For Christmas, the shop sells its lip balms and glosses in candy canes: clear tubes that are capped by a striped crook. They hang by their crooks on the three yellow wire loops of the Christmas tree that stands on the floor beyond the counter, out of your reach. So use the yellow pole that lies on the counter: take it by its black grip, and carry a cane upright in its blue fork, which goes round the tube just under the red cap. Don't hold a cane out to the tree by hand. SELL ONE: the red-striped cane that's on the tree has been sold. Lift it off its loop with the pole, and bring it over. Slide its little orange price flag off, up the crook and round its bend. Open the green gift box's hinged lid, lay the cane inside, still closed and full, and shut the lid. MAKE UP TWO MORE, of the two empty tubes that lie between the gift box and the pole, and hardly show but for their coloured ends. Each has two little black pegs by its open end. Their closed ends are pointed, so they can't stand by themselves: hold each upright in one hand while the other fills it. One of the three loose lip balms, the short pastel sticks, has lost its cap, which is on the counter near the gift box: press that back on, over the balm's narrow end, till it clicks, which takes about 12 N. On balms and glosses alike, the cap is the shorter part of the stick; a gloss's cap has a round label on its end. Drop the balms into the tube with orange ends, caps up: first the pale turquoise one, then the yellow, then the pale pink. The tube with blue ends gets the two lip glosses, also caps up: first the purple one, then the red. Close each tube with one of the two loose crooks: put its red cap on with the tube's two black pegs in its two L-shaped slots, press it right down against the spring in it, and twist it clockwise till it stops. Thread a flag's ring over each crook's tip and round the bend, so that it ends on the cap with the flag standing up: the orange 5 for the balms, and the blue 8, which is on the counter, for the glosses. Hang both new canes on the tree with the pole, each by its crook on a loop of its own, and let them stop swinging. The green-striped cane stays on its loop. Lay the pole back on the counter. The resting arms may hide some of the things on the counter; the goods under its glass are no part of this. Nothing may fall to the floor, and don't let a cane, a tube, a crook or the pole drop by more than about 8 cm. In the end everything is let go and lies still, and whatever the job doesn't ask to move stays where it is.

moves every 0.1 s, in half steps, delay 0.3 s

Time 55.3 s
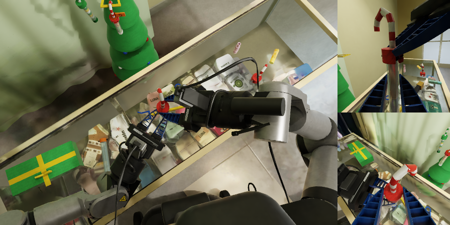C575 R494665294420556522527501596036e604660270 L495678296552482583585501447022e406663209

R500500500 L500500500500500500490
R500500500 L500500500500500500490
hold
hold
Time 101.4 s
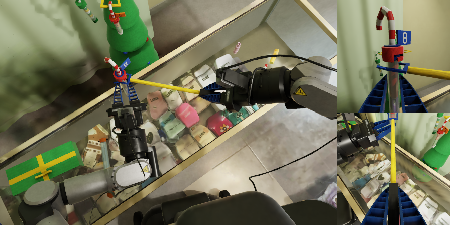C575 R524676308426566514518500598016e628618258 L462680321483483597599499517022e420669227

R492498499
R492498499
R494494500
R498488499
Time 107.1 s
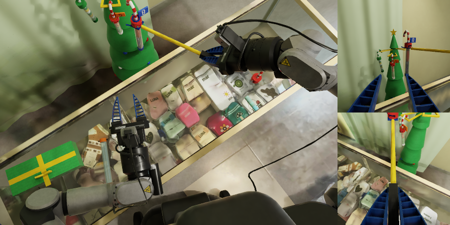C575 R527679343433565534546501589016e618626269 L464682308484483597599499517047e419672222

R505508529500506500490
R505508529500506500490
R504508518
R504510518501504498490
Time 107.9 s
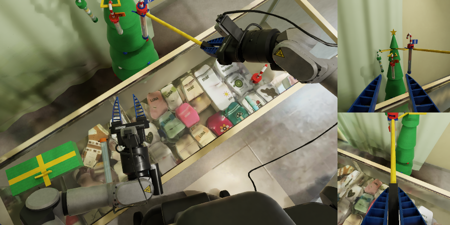C575 R529682353436565540553501585016e614629273 L464682308484483597599499517047e419672222

R505520523500506500490
R506522521
R504520518501504498490
R505522516
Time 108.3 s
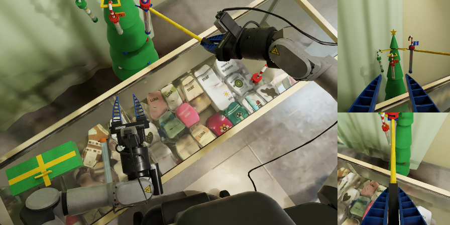C575 R529685358437565543557501582016e612631274 L464682308484483597599499517047e419672222

R502520513500504500490
R503520511
R505522510499502497490
R505520510499504497490
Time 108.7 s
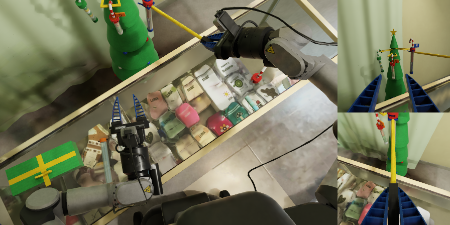C575 R529688361438565545559500581016e610633276 L464682308484483597599499517047e419672222

R502512507
R503510505
R502510507
R502512507
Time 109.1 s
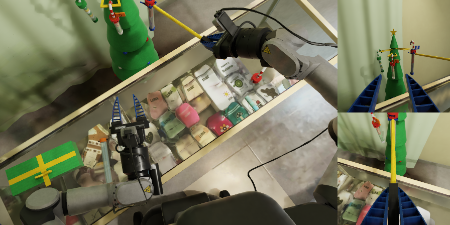C575 R530692363440566546561501579016e608635276 L464682308484483597599499517047e419672222

R503512505500502500490
R503512505
R503512505
R503512503
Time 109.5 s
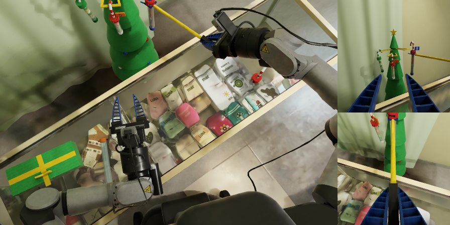C575 R530693365440565546562501579016e607636277 L464682308484483597599499517047e419672222

R503510503
R503508503500502500490
R503508503
R503510503
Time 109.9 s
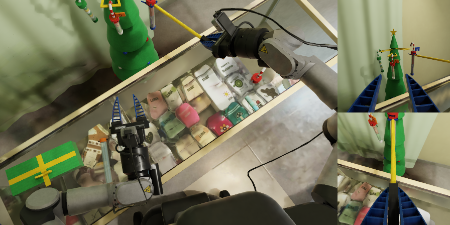C575 R530695366440565547562500579016e607637277 L464682308484483597599499517047e419672222

R503510503
R503508503
R502508501
R502508501501502498490
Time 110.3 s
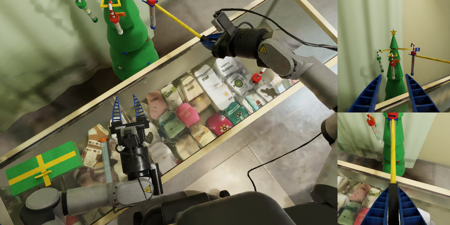C575 R530696367441565547563501578016e606638277 L464682308484483597599499517047e419672222

R503508503
R501508503
R501506503
hold
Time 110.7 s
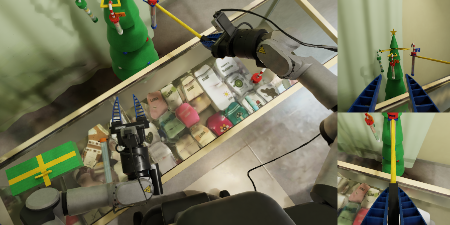C575 R531697367441565548563500577016e606638278 L464682308484483597599499517047e419672222

hold
hold
hold
hold
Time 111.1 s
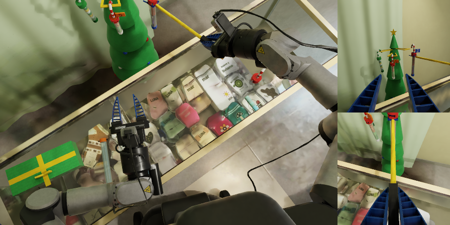C575 R531698367441565548563500577016e605639278 L464682308484483597599499517047e419672222

hold
R492500504
R484500510
R477498513
R475498517
R475496517
R476496515
R478498516
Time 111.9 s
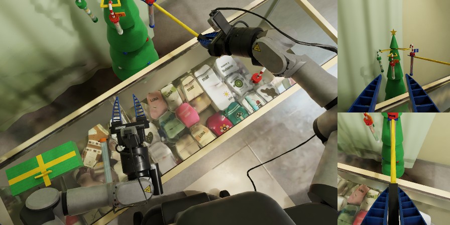C575 R527698370441565548563500577016e601639280 L464682308484483597599499517047e419672222

R476498515
R481504513
R484508510
R492518506
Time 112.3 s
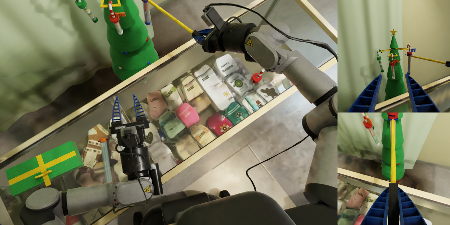C575 R522698373441565548564500577016e595640282 L464682308484483597599499517047e419672222

R497522501
R500524500
R500526500
R497522501
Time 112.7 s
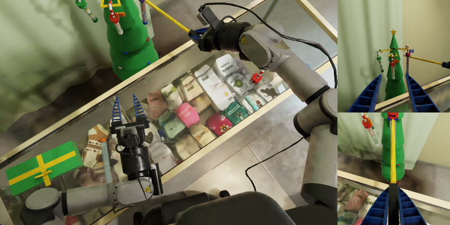C575 R520701374441565548563500578016e592642283 L464682308484483597599499517047e419672222

R497520501
R496514505
R496512505
R496510505
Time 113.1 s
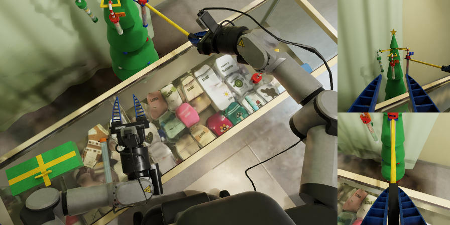C575 R520706375441565548563499577016e590645283 L464682308484483597599499517047e419672222

R495508503
R495508503
R494508504
R497508503
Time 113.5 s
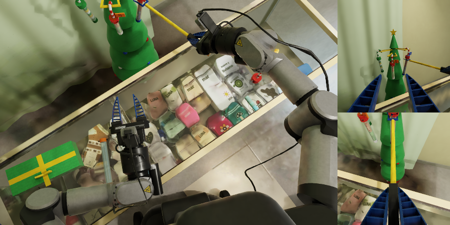C575 R519708376442565548563500577016e587646283 L464682308484483597599499517047e419672222

R498506499
R504504493
R512504489
R517504487
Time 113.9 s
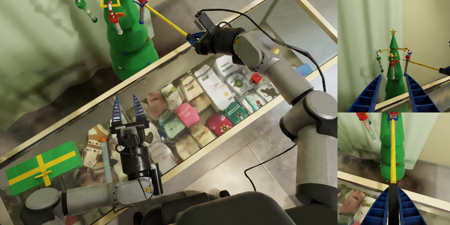C575 R519709377442565548563500577016e586647283 L464682308484483597599499517047e419672222

R520504485
R518504485
R518504485
R512504489
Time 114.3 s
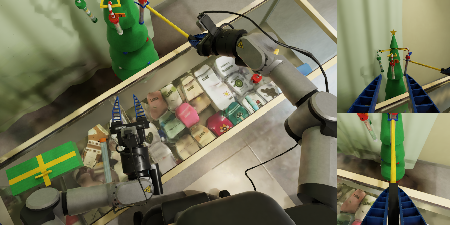C575 R521709375441565548563500577016e590647282 L464682308484483597599499517047e419672222

R511506491
R512504489
R515504488
R514504490
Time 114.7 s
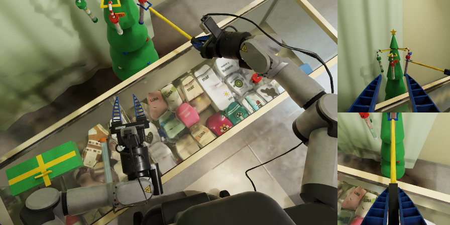C575 R523709373441565548563500577016e594646281 L464682308484483597599499517047e419672222

R508504494
R508504494
R509504492
R511504493
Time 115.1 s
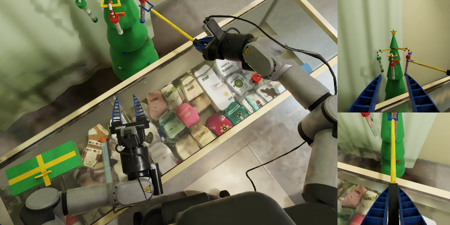C575 R525709371441565548563500577016e597646280 L464682308484483597599499517047e419672222

R509504492
R509504492
R509504492
R508504494
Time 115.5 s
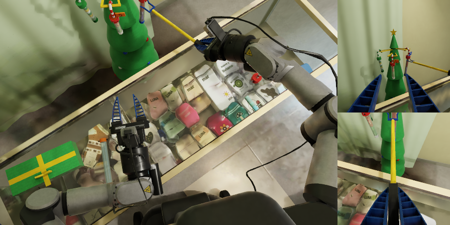C575 R527709370441565548563500577016e598646279 L464682308484483597599499517047e419672222

R508504494
R508504494
R508504494
R506504494
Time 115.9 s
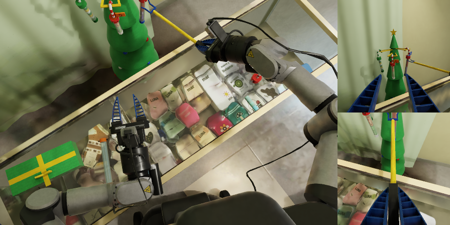C575 R528709369441565548563500577016e600645279 L464682308484483597599499517047e419672222

R509504492
R509504492
R508504494
R504502495
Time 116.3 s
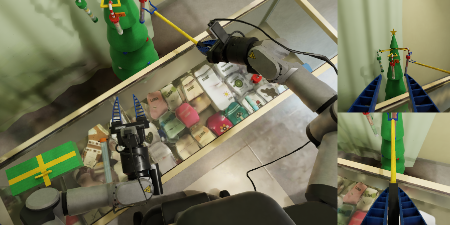C575 R529709368441565548563500577016e601645278 L464682308484483597599499517047e419672222

R503502497
R503504499
R503504499
R503504499
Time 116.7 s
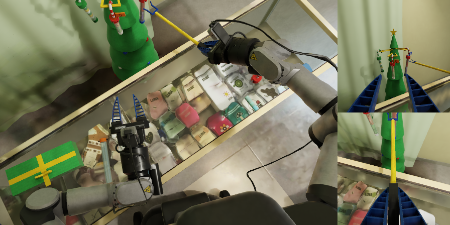C575 R529709368441565548563500577016e602645278 L464682308484483597599499517047e419672222

R501504498
R501504498
R501504498
R503504499
R503504499
R501502496
R499502496
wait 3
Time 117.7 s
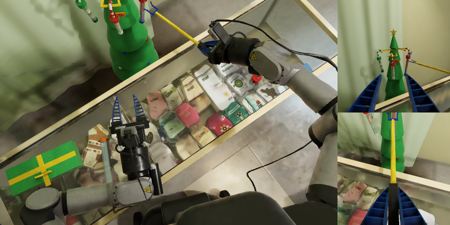C575 R529709367441565548563500577016e602645278 L464682308484483597599499517047e419672222

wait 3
L501500498e497500497
L499502496500502494500e497506489
L498502493502502486500e499514477
L495502490504502482500e501522466
L494502487503500478500e502528456
L487500483504500474500e504534444
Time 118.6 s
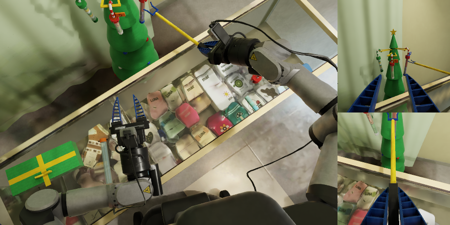C575 R530710367441565548563500577016e602645278 L464682307484483597599495516047e418673219

L480500479508500471500e506534432
L466500474508496471500e509534423
L457500471509494473500e512532413
L444500467510492476500e514526406
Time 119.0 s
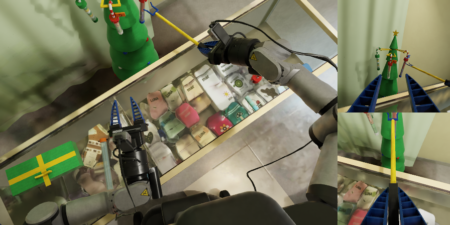C575 R530710367441565548563500577016e602645278 L462681304481481596596477514047e419679208

L434504459509492480500e515518398
L425504452507490485500e519510391
L419506446505488491500e524502388
L417510439503488497500e527492387
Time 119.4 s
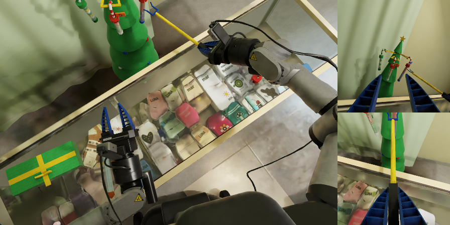C575 R530710367441565548563500577016e602645278 L451681298475478594590459515047e422684190

L417514433497488501500e529480387
L418518429494490506500e533470389
L422520424491492510500e535460394
L425526420485492514500e535450400
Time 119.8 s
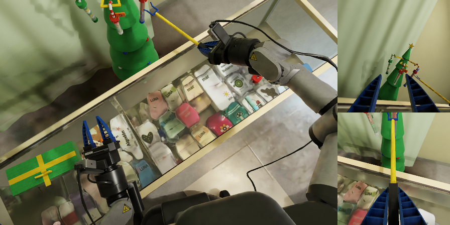C575 R530710367441565548563500577016e602645278 L435682286467476591587456520047e426682167

L433528421480494516500e536444409
L440530421476496515500e536438417
L444530420474496515500e535434427
L452530423472496516500e533434437
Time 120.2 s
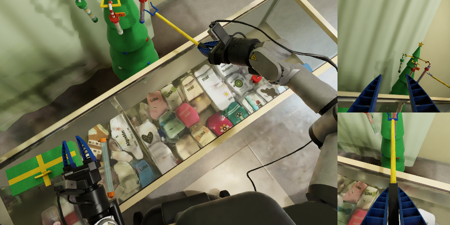C575 R530710367441565548563500577016e602645278 L421686271466482592590466526047e433673147

L459530427470496515500e532438447
L463526433473498512500e528442459
L469522441476498509500e523448468
L474518451480498508500e518458477
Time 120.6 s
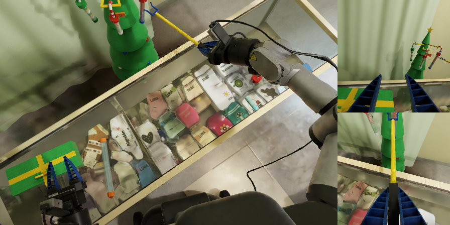C575 R530710367441565548563500577016e602645278 L411692255466497594593482533047e439661134

L482512465485500506500e514470484
L488510479491498503500e509482490
L494504492e505494497
hold
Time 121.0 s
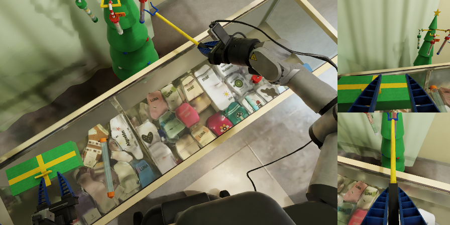C575 R530710367441565548563500577016e602645278 L406696246466508594593493535047e443652129

hold
hold
hold
L497504497497500501500e503500499
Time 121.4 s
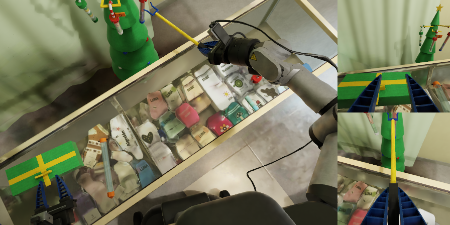C575 R530710367441565548563500577016e602645278 L405696245465509593593494536047e444651128

L489512496493498502500e511506497
L477522492487494500500e526516498
L470528490484492499500e539524498
L467530485481490500500e546530501
L467534479479490499500e554534503
L475534475481494494500e559536507
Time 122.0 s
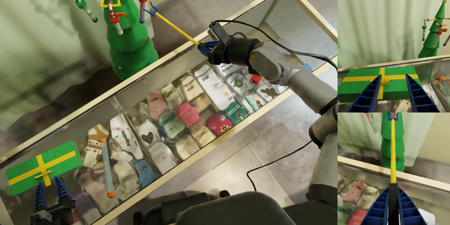C575 R530710367441565548563500577016e602645278 L402701243462518591592497539047e449653127

L482530473484496492500e560536509
L489528469483496494500e561536512
L497524472488498492500e554530514
L502518475489500494500e544522514
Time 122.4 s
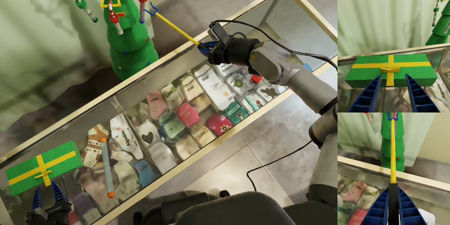C575 R530710367441565548563500577016e602645278 L397710237459534585590501543047e460660128

L502512480494500494500e534516511
L502506488497500497500e521510507
L499502496e508504503
hold
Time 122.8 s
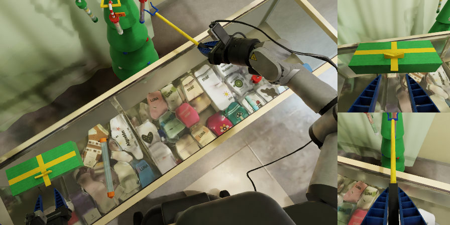C575 R530710367441565548563500577016e602645278 L398714232462543582590500543047e469664130

hold
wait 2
L496504507500500500485
L494506513500500500485
L496506513500500500491
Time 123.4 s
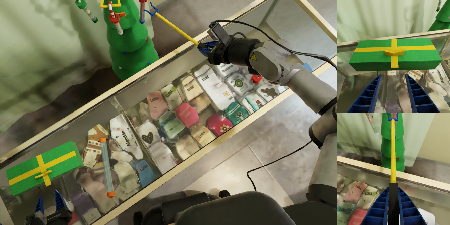C575 R530710367441565548563500577016e602645278 L398714231461544581590499543047e471666131

L494506511e470492494
L494508511e467488491
L499512508
L497508508
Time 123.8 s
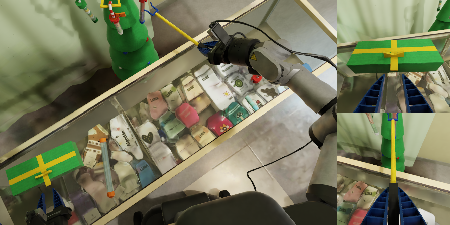C575 R530710367441565548563500577016e602645278 L397715234461543581590499544033e469667132

L497504509
L496504507e484500499
L496504507e482496498
L498506506
